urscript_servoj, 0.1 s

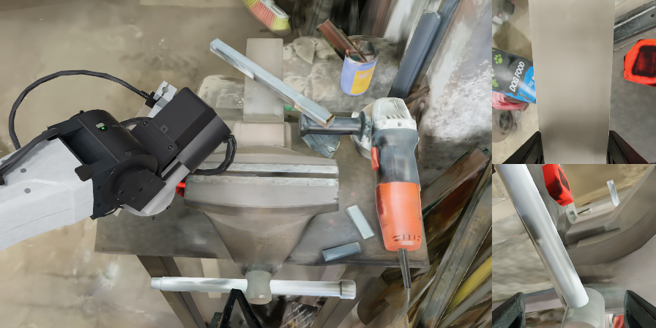R joints 87 119 42 46 70 -38, 180 55 61, 96 23 -17, 24 -32 92, 68. L joints -36 87 70 -54 -42 -14, 326 209 185, 59 40 -70, -8 -83 -55, 44. Camera 3 -2 716, 54 9 -84, 17 -98 0
servoj([1.5102, 2.0844, 0.7406, 0.7955, 1.2269, -0.6685]) # right
rq_move(78) # right
servoj([-0.6362, 1.5265, 1.2203, -0.9451, -0.7395, -0.2382]) # left
rq_move(141) # left

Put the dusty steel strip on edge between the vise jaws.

servoj([1.3725, 1.5341, 0.4895, 0.5462, 0.8926, -0.5160]) # right
servoj([-0.7016, 1.4064, 1.1216, -0.6657, -0.9496, 0.1498]) # left
rq_move(154) # left
